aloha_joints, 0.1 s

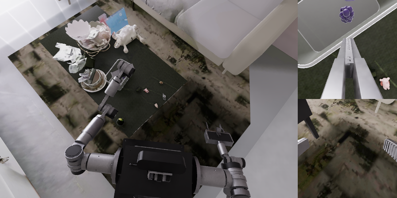R joints 65 -68 -68 -137 27 64 3, 320 -412 115, 79 -3 -61, -2 -100 2, 92. L joints -145 -100 115 -59 -4 101 -58, 622 288 138, 25 9 -96, 53 -85 6, 0. Camera 60 49 1223, 34 2 -94, 11 -99 2
[-2.526, -1.746, 2.013, -1.021, -0.078, 1.760, -1.014, 0.00, 1.140, -1.194, -1.194, -2.399, 0.477, 1.116, 0.055, 1.00]

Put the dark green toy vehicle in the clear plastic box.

[-2.488, -1.748, 2.041, -1.089, -0.100, 1.780, -0.927, 0.00, 1.140, -1.194, -1.194, -2.399, 0.477, 1.116, 0.055, 1.00]
